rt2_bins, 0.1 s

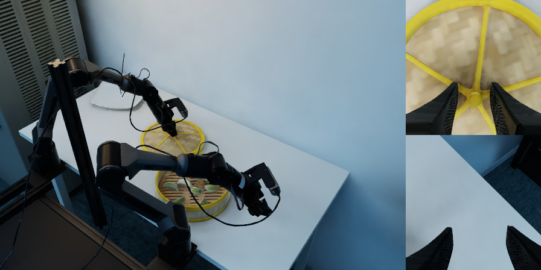R 186 -459 164, 48 -42 -77, -66 -75 1, 57. L 392 46 57, 32 -20 -93, -54 -84 0, 35. Camera -473 -721 978, 63 45 -63, 58 -81 0

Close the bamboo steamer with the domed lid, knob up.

0 128 128 128 128 128 128 109 128 128 128 128 128 128 167
